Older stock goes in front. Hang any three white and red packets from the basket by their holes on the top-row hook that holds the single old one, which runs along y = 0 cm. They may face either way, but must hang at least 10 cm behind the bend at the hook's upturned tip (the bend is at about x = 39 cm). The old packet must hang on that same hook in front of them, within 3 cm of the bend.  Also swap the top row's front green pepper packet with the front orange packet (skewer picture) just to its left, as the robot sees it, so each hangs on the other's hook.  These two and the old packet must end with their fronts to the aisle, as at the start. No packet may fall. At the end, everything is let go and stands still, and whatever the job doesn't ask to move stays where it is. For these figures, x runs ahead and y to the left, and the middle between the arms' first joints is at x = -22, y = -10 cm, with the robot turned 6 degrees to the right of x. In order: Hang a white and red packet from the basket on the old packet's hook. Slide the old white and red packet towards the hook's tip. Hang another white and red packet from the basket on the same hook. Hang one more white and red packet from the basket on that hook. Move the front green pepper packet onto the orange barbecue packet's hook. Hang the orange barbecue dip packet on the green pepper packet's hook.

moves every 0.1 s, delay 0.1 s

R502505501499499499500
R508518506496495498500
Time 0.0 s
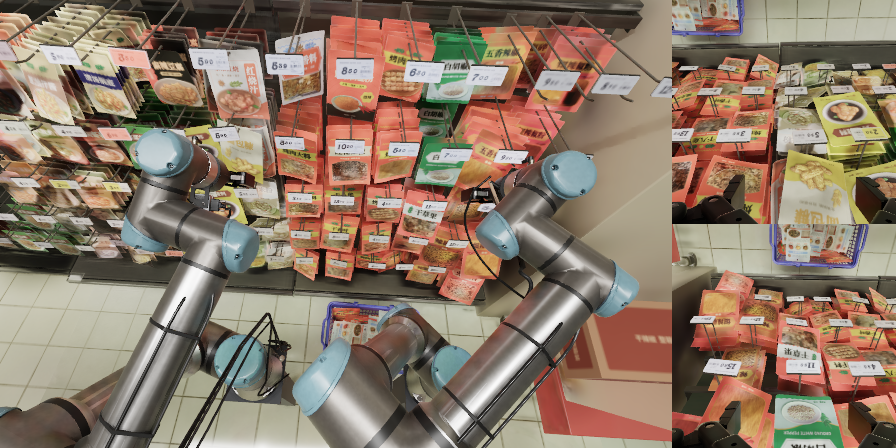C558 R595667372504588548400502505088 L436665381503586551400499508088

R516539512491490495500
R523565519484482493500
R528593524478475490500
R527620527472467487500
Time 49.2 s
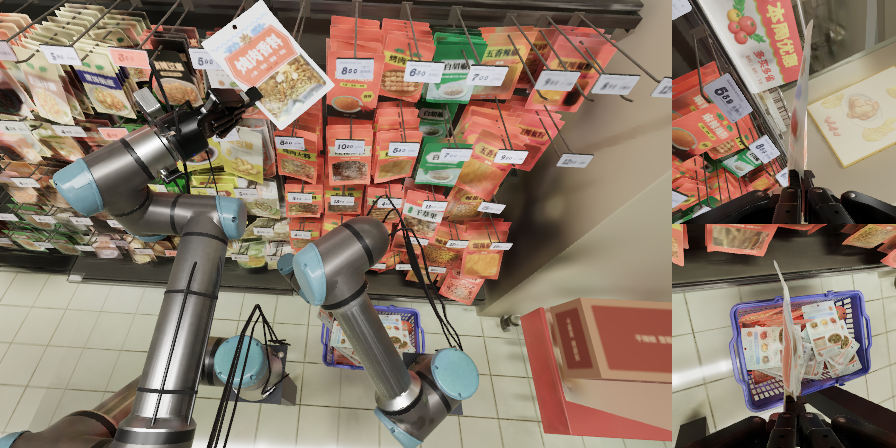C558 R492826359537592489589462476002 L465595377573496568524408469004

L481489488486498485497
L481489487486498486497
L484491489488498488497
L484492488489498489497
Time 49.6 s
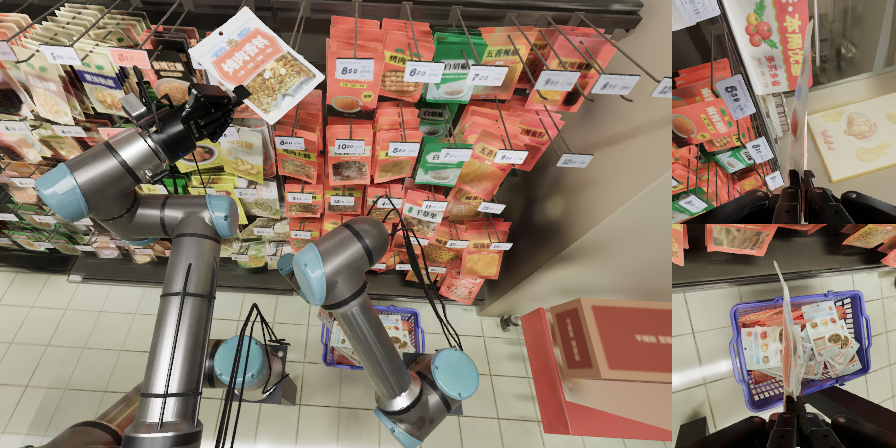C558 R492826359537592489589462476002 L460593374571496570513403481004

L484492487489498489497
L482493486489498489497
L483493486489498489497
L482494484489498489497
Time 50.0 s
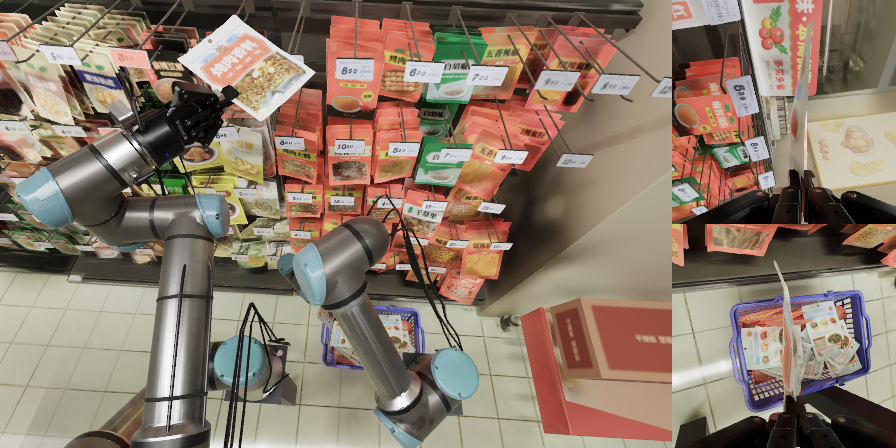C558 R492826359537592489589462476002 L456592372570496571504401490004

L483494483489498489497
L483495482489498490497
L483495482489498490497
L486496484491498492497
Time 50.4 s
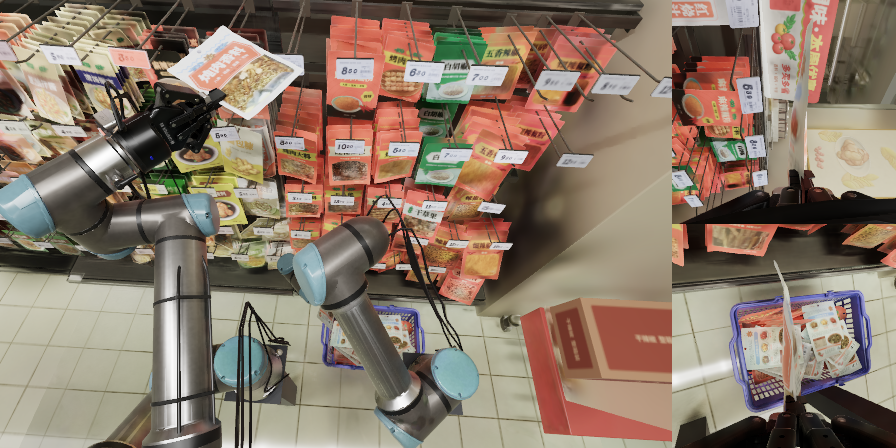C558 R492826359537592489589462476002 L452591368568497573496400500004

L487496483492498492497
L487496482492498492497
L488496482492498492497
L488497482492498492497
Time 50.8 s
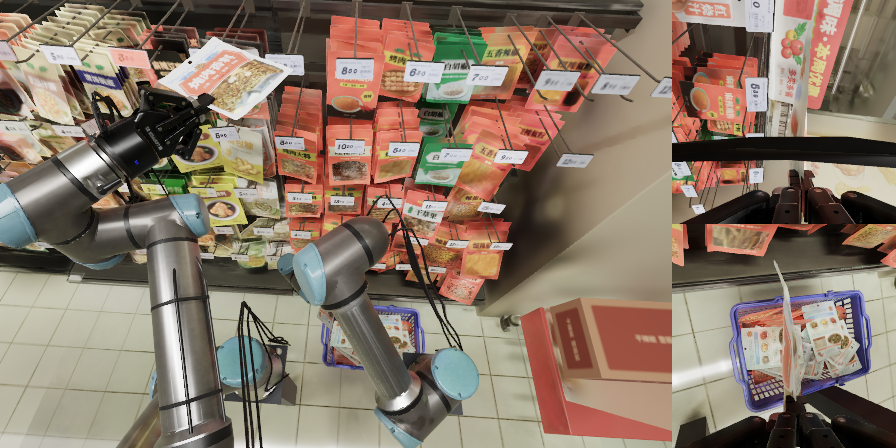C558 R492826359537592489589462476002 L449590364567498574489401508004

L489497483492498492497
L490497484493499493497
L493497487495499495497
L494497488496499496497
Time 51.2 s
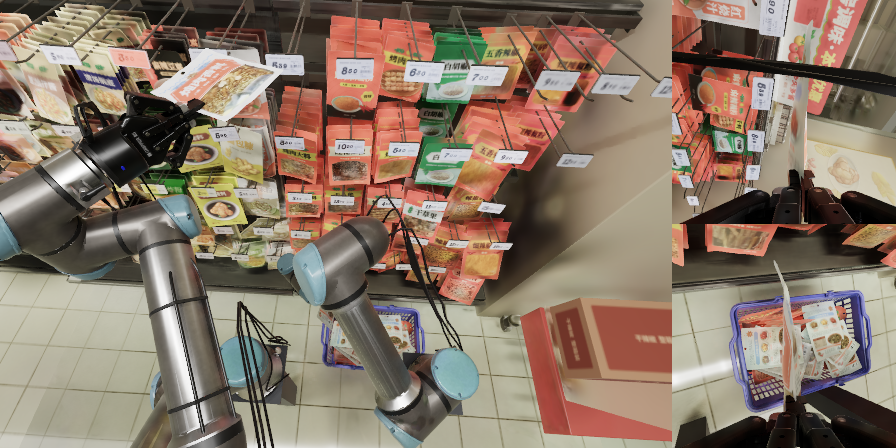C558 R492826359537592489589462476002 L446590361566499575483402513004

L495498488496499496497
L496498488497499496497
L496498488497499496497
L497498489497499496497
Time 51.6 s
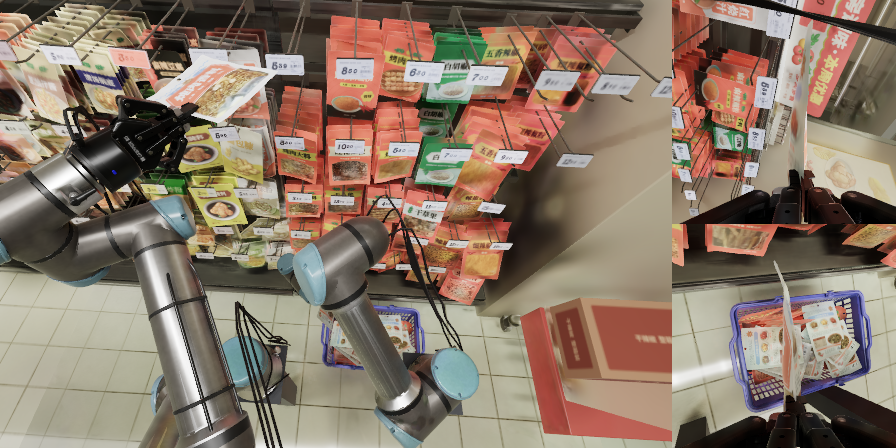C558 R492826359537592489589462476002 L445589358565499576479404517004

L497498490497499497497
L497498491497499497497
L498498491497500497497
L498498492498500498497
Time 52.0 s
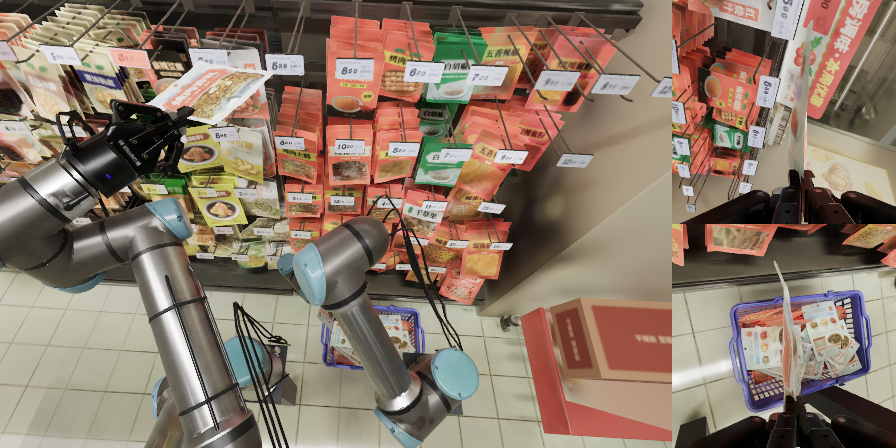C558 R492826359537592489589462476002 L444589356565500576476405520004

L498498492498500498497
L498498493
L499498494499500498497
L499499495
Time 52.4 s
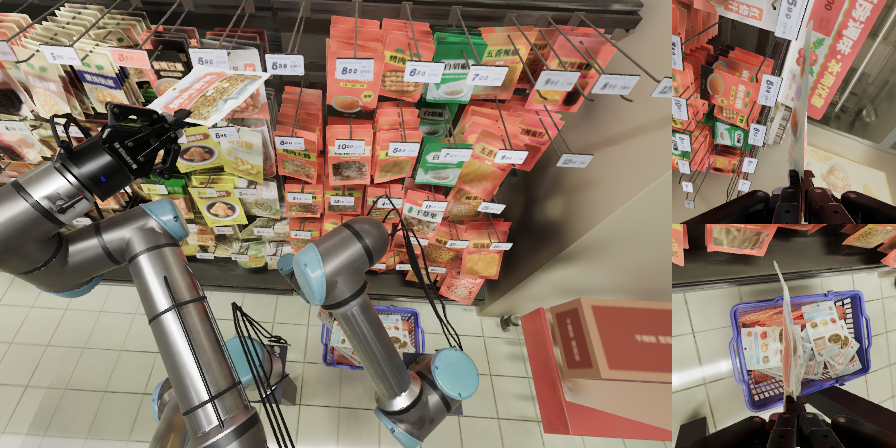C558 R492826359537592489589462476002 L443589355565500576475405521004

L499499495499499498497
L499499496
L498499496498499499497
L499499495
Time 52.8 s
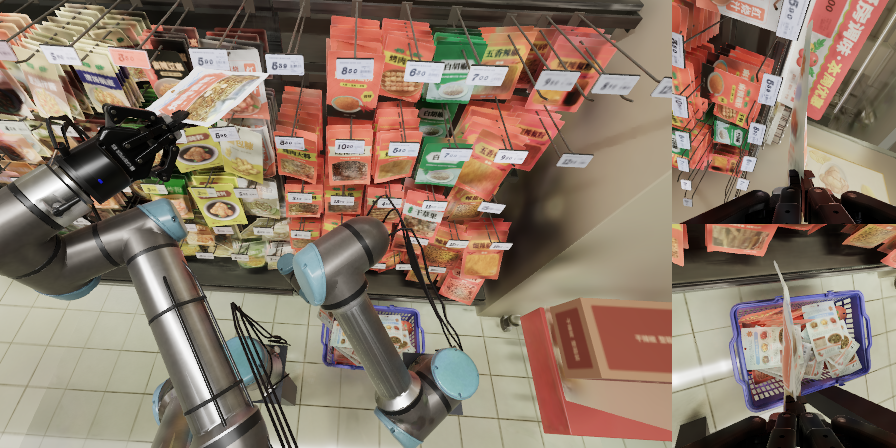C558 R492826359537592489589462476002 L443589354564500577474406522004

L499499495498500499497
L499498495
L499499495499500498497
L499499495
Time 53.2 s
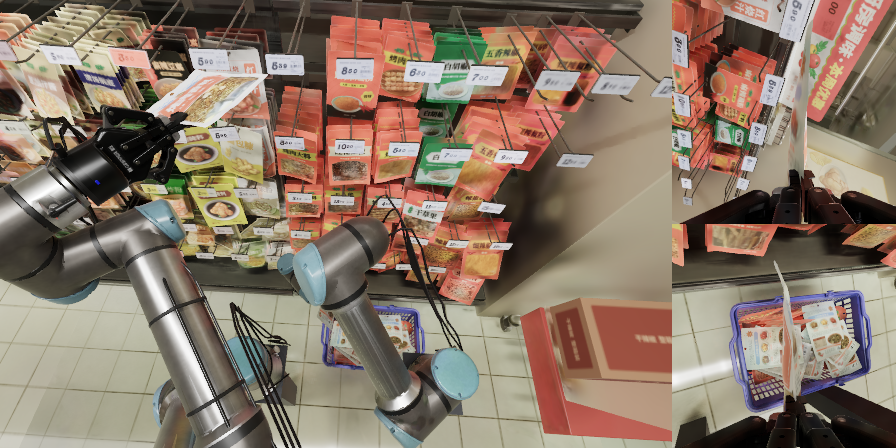C558 R492826359537592489589462476002 L442589353564500577473407523004

L499499496
L499499497
hold
hold
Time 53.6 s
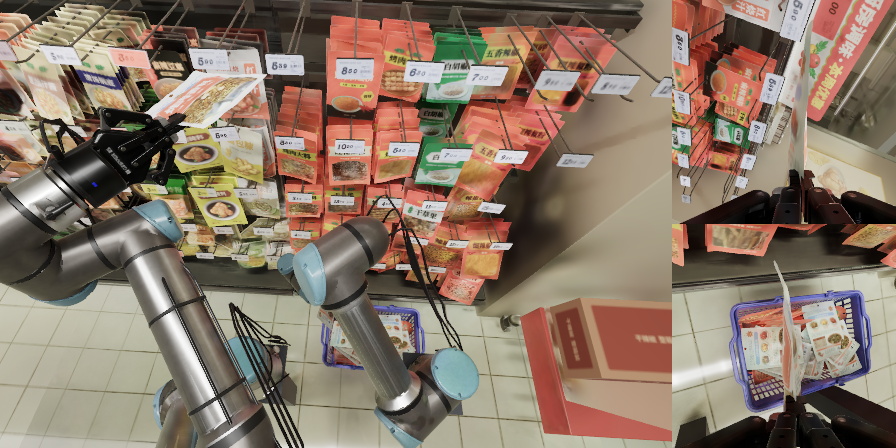C558 R492826359537592489589462476002 L442589352564500577472407524004

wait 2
R499498501500499501498
R496491504500497503498
R492481507500495507498
R488468512500491511498
